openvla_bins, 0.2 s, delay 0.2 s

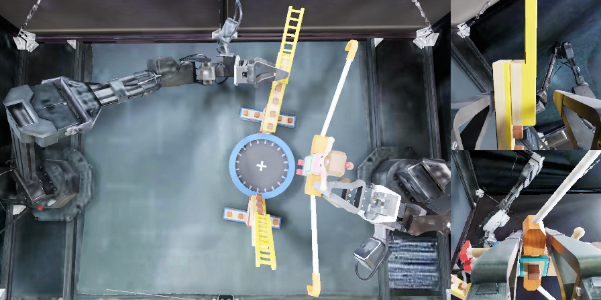R 161 65 524, -97 -24 1, 1 -9 -100, 21. L 131 -179 685, 100 0 -9, -8 39 -92, 61. Camera 853, -1 -11 -99

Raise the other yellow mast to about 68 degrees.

128 128 128 128 128 128 0 126 138 119 153 126 134 252
